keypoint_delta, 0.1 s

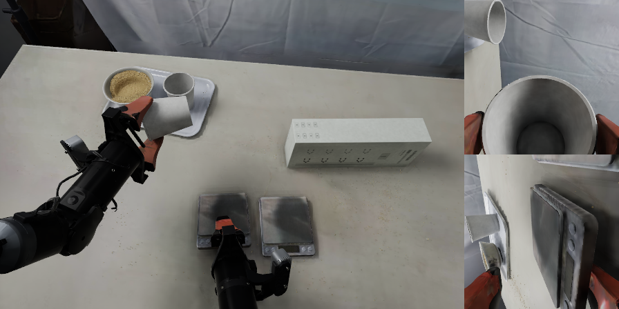R -13 583 161, -16 49 86, 2 87 -49, 66. L -145 445 325, 38 15 91, -4 -98 18, 77. Camera 642, 0 86 50, 100 0 0

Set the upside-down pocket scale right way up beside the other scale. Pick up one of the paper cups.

R500501499498479512498521488 L516500495513504493511496494
